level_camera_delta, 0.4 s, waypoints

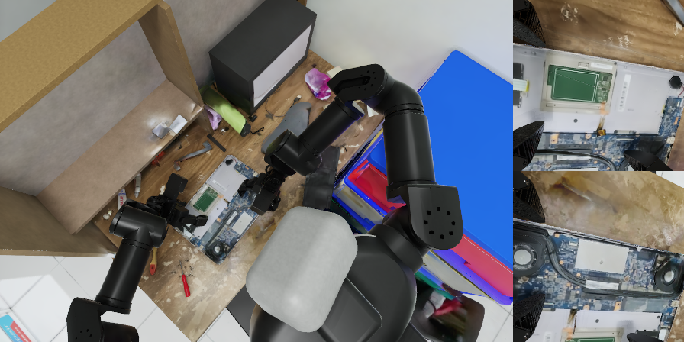R -13 1080 199, -33 91 -24, -86 -19 47, 89. L -212 1077 173, 37 91 21, 83 -22 -51, 92. Camera 1092, 0 96 29, 100 0 0

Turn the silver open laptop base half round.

R490499519506485499499 L508500472499489496499
